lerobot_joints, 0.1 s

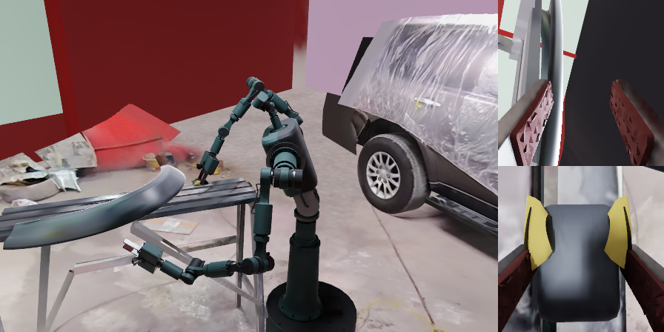R joints 65 110 103 90 20 12 -20, 602 -69 966, 41 21 -89, 44 -90 -1, 51. L joints -115 -65 121 -76 -43 -53 -95, 772 479 905, 89 -9 44, -36 44 82, 34. Base. Head -4 55. Camera 143 1703 1706, 11 -93 -34, -99 -12 0
{"right_j1.pos": 65.2, "right_j2.pos": 109.9, "right_j3.pos": 103.2, "right_j4.pos": 90.1, "right_j5.pos": 19.8, "right_j6.pos": 12.4, "right_j7.pos": -20.0, "right_grip.pos": 59, "left_j1.pos": -114.8, "left_j2.pos": -64.8, "left_j3.pos": 121.0, "left_j4.pos": -75.7, "left_j5.pos": -43.3, "left_j6.pos": -52.6, "left_j7.pos": -94.9, "left_grip.pos": 40, "forward.pos": 0.0, "left.pos": 0.0, "turn_left.pos": 0.0, "pan.pos": -4.0, "tilt.pos": 55.0}

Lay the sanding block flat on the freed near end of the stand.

{"right_j1.pos": 66.2, "right_j2.pos": 105.7, "right_j3.pos": 105.8, "right_j4.pos": 91.8, "right_j5.pos": 16.5, "right_j6.pos": 12.9, "right_j7.pos": -25.1, "right_grip.pos": 46, "left_j1.pos": -114.8, "left_j2.pos": -64.8, "left_j3.pos": 121.0, "left_j4.pos": -75.7, "left_j5.pos": -43.3, "left_j6.pos": -52.6, "left_j7.pos": -94.9, "left_grip.pos": 40, "forward.pos": 0.0, "left.pos": 0.0, "turn_left.pos": 0.0, "pan.pos": -3.9, "tilt.pos": 54.9}
